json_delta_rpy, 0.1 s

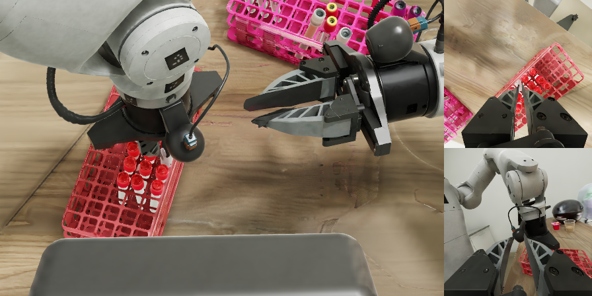R 339 -52 242, -22 98 1, 93 21 -29, 26. L 370 47 94, 0 0 -100, -49 87 0, 10. Camera 6 -4 842, 44 -2 -90, -1 -100 1

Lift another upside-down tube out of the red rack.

{"left": {"position": {"x": 0.0, "y": 0.0, "z": 1.2}, "grip": 0.00}}
